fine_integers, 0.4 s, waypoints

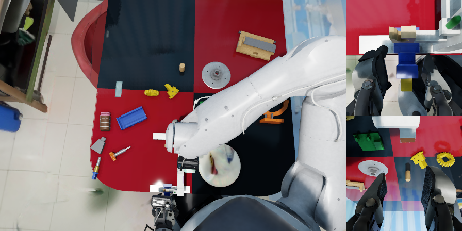R 333 -144 218, 20 -17 -96, 66 75 0, 45. L 176 71 40, 53 -47 -70, -66 -75 0, 41. Camera 253 -33 994, 17 -14 -97, -64 -77 0
33265,-14380,21757,10265,27015,-1354,4537,17607,7105,3987,25035,-9439,10431,4060

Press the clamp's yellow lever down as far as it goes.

33263,-14367,21757,10263,27017,-1346,4542,16600,8101,4443,24957,-9303,10294,4086
